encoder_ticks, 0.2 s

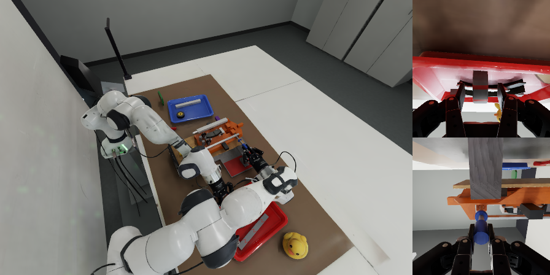R joints -10 49 15 -82 81 95 50, 689 -122 136, -5 100 1, -100 -5 1, 21. L joints -58 48 -7 -79 -33 169 -132, 459 -343 52, 19 -68 -71, 96 26 1, 50. Camera 245 -528 951, 26 55 -79, 90 -43 0
1932,2607,2220,1113,2966,3131,2616,21,1383,2596,1966,1149,1678,3973,545,50

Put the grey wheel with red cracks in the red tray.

1932,2607,2220,1113,2966,3131,2616,0,1385,2572,1966,1125,1676,3973,545,50
